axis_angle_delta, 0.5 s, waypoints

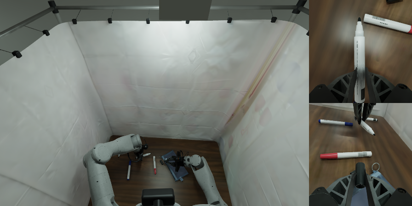R 425 -81 64, 25 82 -52, 97 -19 17, 16. L 469 121 68, 4 -13 -99, -95 -30 0, 16. Camera -64 -1 1250, 69 1 -72, -1 -100 -2

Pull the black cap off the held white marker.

right position: -1.4 0.6 -1.0; rotation: 0.12 0.17 -0.98 20.2; gripper: 0.0
left position: 1.9 4.8 -0.5; rotation: -0.01 0.01 1.00 22.0; gripper: 0.0
